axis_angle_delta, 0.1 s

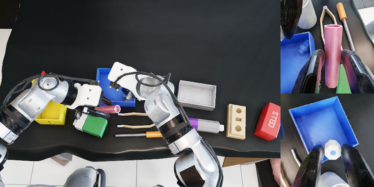R 364 43 99, 31 54 -79, 95 -23 22, 19. L 285 80 90, 10 -72 -69, -99 -6 -9, 20. Camera 91 -61 740, 37 9 -92, 24 -97 0

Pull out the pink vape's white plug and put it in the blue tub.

right position: 1.0 0.3 -2.8; rotation: -0.69 -0.30 -0.66 3.0; gripper: 0.7
left position: 0.1 1.1 0.6; rotation: 0.44 0.38 0.82 2.6; gripper: 0.9
